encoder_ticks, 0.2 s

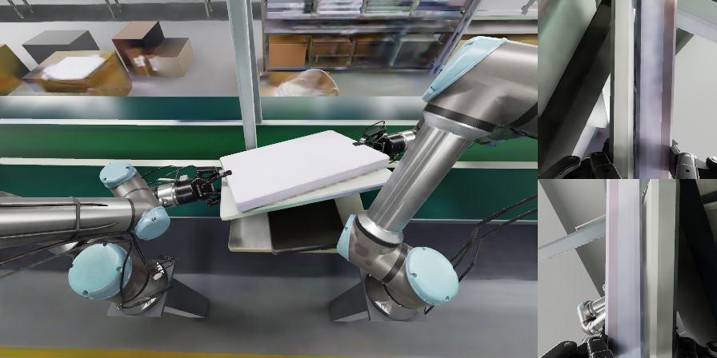R joints 54 -62 102 -41 -52 -246, 409 -314 189, -28 96 0, -39 -12 -92, 55. L joints 44 -105 153 -49 -243 246, 279 112 188, 29 -96 0, 38 12 92, 55. Camera -124 -23 744, 60 2 -80, 2 -100 -1
2667,1346,3209,1587,1454,-752,55,2546,858,3791,1496,-718,4852,55

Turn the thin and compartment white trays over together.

2664,1372,3223,1551,1451,-846,14,2539,917,3813,1418,-725,4944,15
